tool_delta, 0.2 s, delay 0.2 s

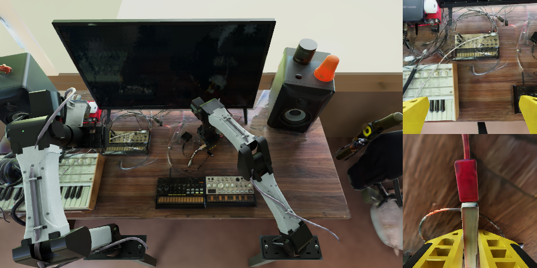R 30 921 526, 0 100 -2, 56 -2 -83, 13. L -351 628 381, 0 87 49, 100 0 -1, 94. Camera 936, 0 85 53, 100 0 0

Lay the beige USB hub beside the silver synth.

R496517464510500496487
